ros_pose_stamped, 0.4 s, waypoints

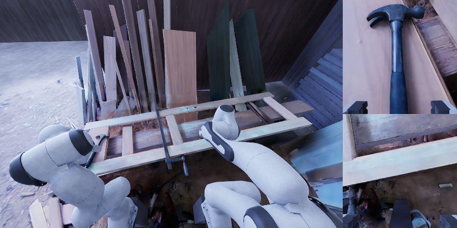R 334 -308 315, 2 1 -100, -1 -100 -1, 77. L 370 587 139, 29 -4 -96, -10 -99 1, 62. Camera -126 -14 1059, 68 -2 -74, -4 -100 -1
right_pose: {position: {x: 0.3342, y: -0.3079, z: 0.3154}, orientation: {x: -1.000, y: 0.004, z: -0.011, w: 0.004}}
right_gripper: {position: 0.0774}
left_pose: {position: {x: 0.3704, y: 0.5869, z: 0.1394}, orientation: {x: 0.988, y: -0.051, z: 0.148, w: 0.014}}
left_gripper: {position: 0.0621}

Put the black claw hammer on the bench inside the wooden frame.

right_gripper: {position: 0.0780}
left_pose: {position: {x: 0.3835, y: 0.5869, z: 0.0988}, orientation: {x: 0.988, y: -0.048, z: 0.148, w: 0.012}}
left_gripper: {position: 0.0533}
